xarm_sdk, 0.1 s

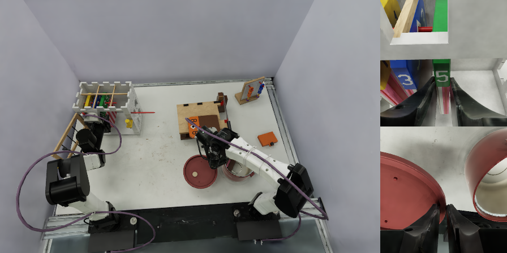R 188 -143 136, 18 0 -98, 23 -97 4, 8. L 456 354 158, 100 -6 -2, -6 -100 -1, 14. Camera -99 -21 995, 49 -3 -87, -7 -100 -1
right.set_servo_cartesian([188.2, -142.5, 136.1, 177.6, -10.2, 13.4])
right.set_gripper_position(74)
left.set_servo_cartesian([455.6, 354.2, 157.7, -163.0, -88.5, -20.7])
left.set_gripper_position(135)

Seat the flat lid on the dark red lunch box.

right.set_servo_cartesian([192.3, -188.9, 153.2, 178.8, -9.5, 17.8])
right.set_gripper_position(0)
left.set_servo_cartesian([455.5, 354.3, 157.8, -162.7, -88.5, -20.9])
left.set_gripper_position(0)
